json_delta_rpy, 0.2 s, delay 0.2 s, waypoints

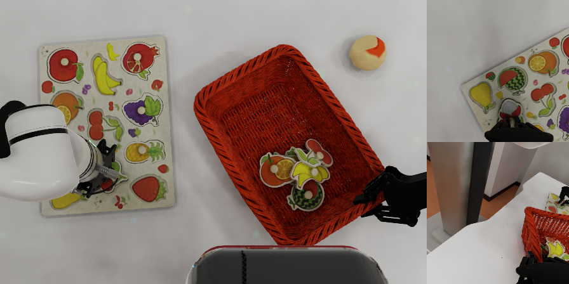R 174 -174 80, -19 72 -67, 81 51 31, 14. L 226 230 26, -2 0 -100, 90 -44 -2, 11. Camera 139 39 851, 17 2 -99, 1 -100 -2

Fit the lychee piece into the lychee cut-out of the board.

{"right": {"position": {"x": 0.3, "y": 0.3, "z": 0.3}, "rotation": {"roll": 0.0, "pitch": -0.4, "yaw": -0.3}, "grip": 0.16}, "left": {"position": {"x": -0.1, "y": -0.1, "z": -3.4}, "rotation": {"roll": 0.0, "pitch": 0.0, "yaw": -0.1}, "grip": 0.00}}
